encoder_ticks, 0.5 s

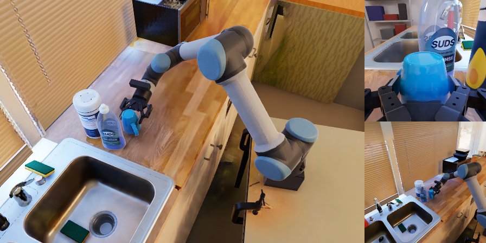R joints -213 -44 79 -67 -27 210, 682 -24 330, 17 96 -24, 98 -18 -2, 72. Camera 303 741 1268, 13 -64 -75, -98 -19 0
-378,1545,2949,1287,1742,4439,72

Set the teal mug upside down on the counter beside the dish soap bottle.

-391,1590,2906,1355,1779,4371,32
